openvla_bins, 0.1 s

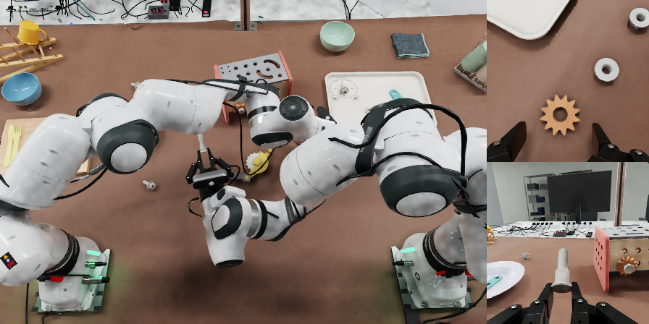R -118 -23 1017, -24 -77 59, 97 -23 10, 25. L 236 -41 1150, 33 27 91, 49 77 -40, 76. Camera 1049, -2 -44 -90

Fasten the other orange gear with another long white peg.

128 128 128 128 128 128 1 129 128 130 127 129 128 215
